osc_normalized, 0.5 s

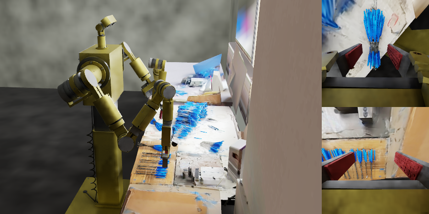R 405 -444 88, -2 -1 -100, -2 -100 1, 83. L 286 171 63, -13 -9 -99, -78 -60 16, 57. Camera 524 -1774 851, -10 93 -34, 99 11 0

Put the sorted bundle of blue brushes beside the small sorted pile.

[0.000, 0.000, 0.000, 0.000, 0.000, 0.000, -1.00, -0.004, -0.008, 0.306, -0.007, -0.001, -0.001, -0.38]
